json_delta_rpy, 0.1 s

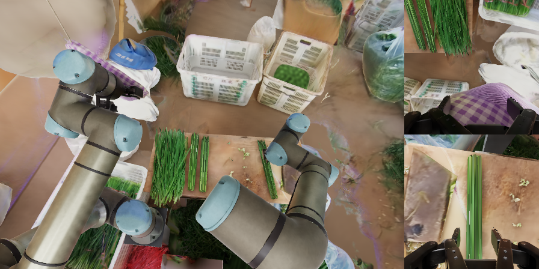R 324 -306 110, -1 0 -100, -14 99 0, 51. L 375 313 438, 51 0 -86, -1 100 0, 88. Camera -127 2 1028, 52 3 -85, 8 -100 1

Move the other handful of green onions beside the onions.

{"right": {"position": {"x": 0.2, "y": -0.1, "z": -4.4}}}
